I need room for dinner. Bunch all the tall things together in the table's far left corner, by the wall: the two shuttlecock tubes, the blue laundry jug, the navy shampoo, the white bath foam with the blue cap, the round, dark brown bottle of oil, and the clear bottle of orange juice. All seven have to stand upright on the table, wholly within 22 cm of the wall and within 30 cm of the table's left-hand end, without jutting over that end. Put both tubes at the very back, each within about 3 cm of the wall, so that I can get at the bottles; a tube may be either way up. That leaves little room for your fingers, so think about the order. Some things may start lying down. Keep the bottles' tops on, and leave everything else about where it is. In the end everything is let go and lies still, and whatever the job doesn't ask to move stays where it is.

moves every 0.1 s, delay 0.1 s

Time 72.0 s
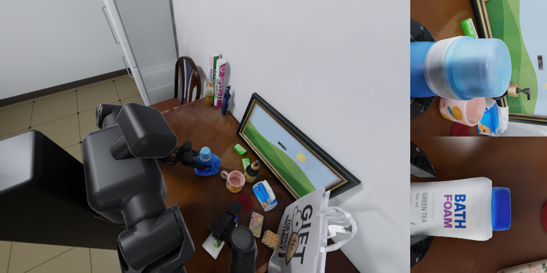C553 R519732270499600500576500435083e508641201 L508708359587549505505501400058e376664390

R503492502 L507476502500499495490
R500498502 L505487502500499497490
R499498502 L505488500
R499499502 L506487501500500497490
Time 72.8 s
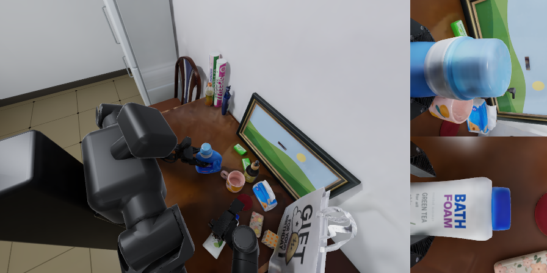C553 R520726271500600500576500435083e510638200 L510699359589546505506501400057e376664391

hold
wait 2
R499498509503499498490 L501499511500497500490
R499496518505499497490 L503498521500493500490
R497494524507499496490 L504496530501491500490
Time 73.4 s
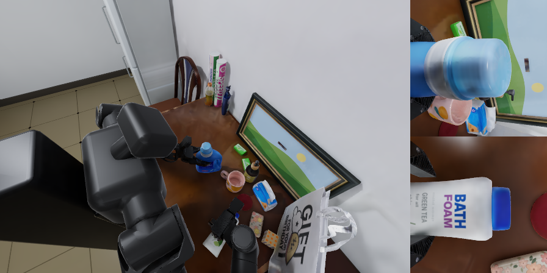C553 R520726273502600502577500436083e509638200 L510699362589546507508500400057e376664390

R497494527508498495490 L503495530500491500490
R496493528508498495490 L502495532500491500490
R495493528508498496490 L503494532500491500490
R497493527508498496490 L503496533501491500490
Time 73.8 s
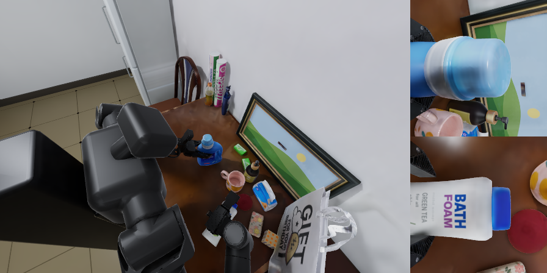C553 R519723282508599512578501438083e508641201 L512697372587545517519500402057e376664389

R497493528509498496490 L503495533501491500490
R497493528509498495490 L502497534500492500490
R496493528509497495490 L502498535500492500490
R495493528509497496490 L502499536501492500490
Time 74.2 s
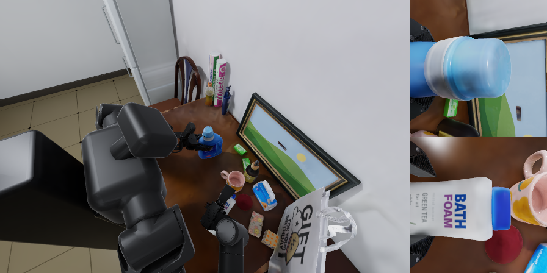C553 R519720293514596524580503440083e506646202 L513694384585545527530500405057e377666388

R495493528509497496490 L503499535501492500490
R496493528509497496490 L502500535501492500490
R495493528509497496490 L502500536501492500490
R494494528510496496490 L501501536501493500490
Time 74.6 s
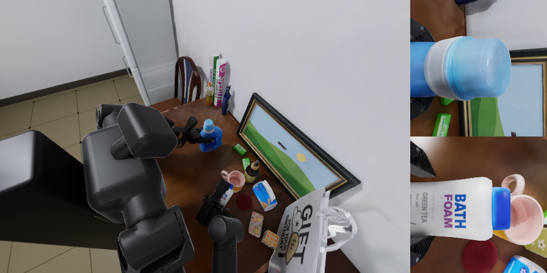C553 R518717305519591536583505444083e503651204 L514694397582545536540500408057e379667388

R493494528510495496490 L501501536501493500490
R493494527509495496490 L501502535500493500490
R493493528510495496490 L502501535500493500490
R493493528511494496490 L501501536501493500490
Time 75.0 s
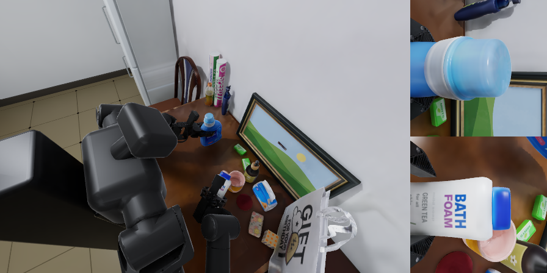C553 R517714317523583551587506451083e500655206 L515694411578545544549500413057e381669388

R493493527511493496490 L501501537501493500490
R492493527511492496490 L501502536501493500490
R492493527511492496490 L501501537501493500490
R492494526512493496490 L500502536500493500490
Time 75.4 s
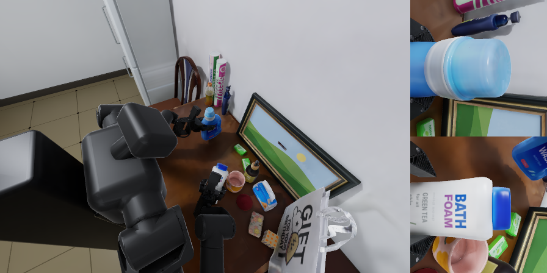C553 R516711329523571566592506462083e498657206 L515694424574544551557500418057e385670389

R492496525512494495490 L500501537500492500490
R491498524511496495490 L500502536501492500490
R489498525512497496490 L500502536501493500490
R488497527513498495490 L499502536500493500490
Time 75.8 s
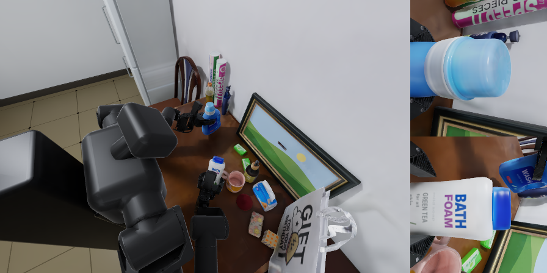C553 R514708340523556579595504470083e495658206 L516695437569544558564500423057e389672390

R487498525513499495490 L499500537500493500490
R485498526514501495490 L499501536500493500490e515506501
R486499525515502495490e472522514 L499502537501493500490e516506501
R483500525515504495490e468524518 L499503536500492500490
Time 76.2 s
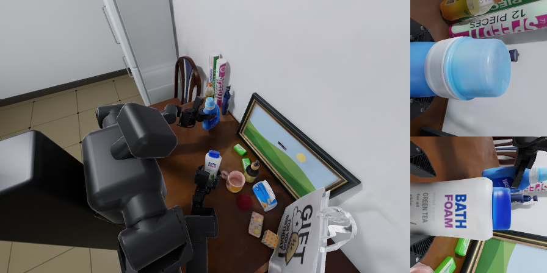C553 R512705349527540588595501470083e490663209 L516696449564544563570500429057e393673391

R484501525514505495490 L498502536500492501490
R483501526514505496490 L498502536500493501490
R485500526513505495490 L498503536500493500490
R486502527511504496490 L499504536500493500490
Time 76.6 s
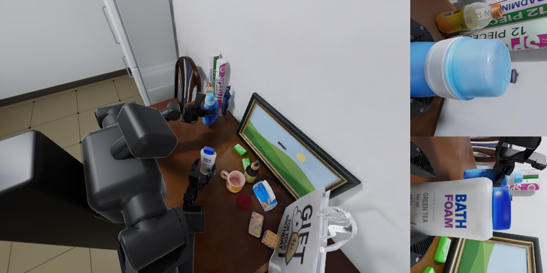C553 R507704359535518592593500464083e478673217 L516697461558545568576500436057e399674393

R487502527510504496490 L500503536500493500490
R489504527508503497490 L502503535500493500490
R489506528506501498490 L504505534500494500490
R492506526503500499490 L510508528500496500490
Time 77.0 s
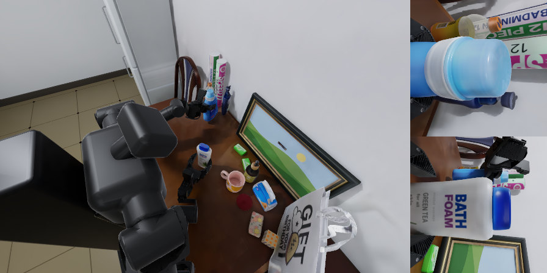C553 R502706371542502591591500458083e471680231 L516700476550545574583500444057e407674396

R493505522 L513508522
R494502516 L512507515
R494502514 L509506513
R495501512 L506506512
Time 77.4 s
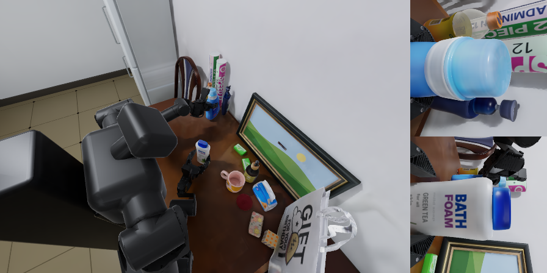C553 R501709378542501591591500458083e470683240 L520703483549545575584500445057e414674398

R495500511 L506505509
R495499509 L505504508
R496499506 L503502506
R496499506e510501506 L501503505
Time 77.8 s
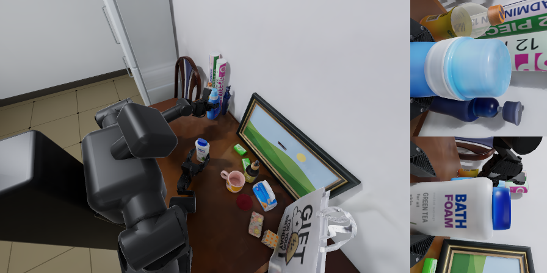C553 R500710382542501591591500458083e470684243 L523706485549546575584500446057e417674399

R496499507e511501507 L500505504
R495498508 L500506504
R495500507 L500506504
R496498505 L500502504
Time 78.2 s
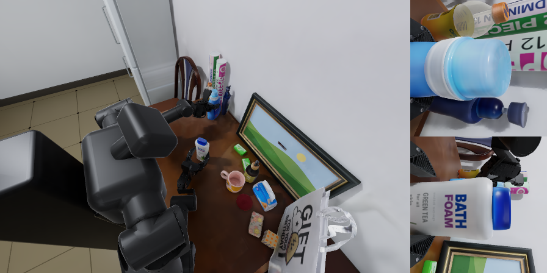C553 R500711384542501591591500458083e472684245 L523708486549545575584500446057e418674399

R496497503 L499502502
R497497501 L498502502
R497497501 L498502502
R497497501 L498502502
R497497501 L498502502
R497498501 L498502502
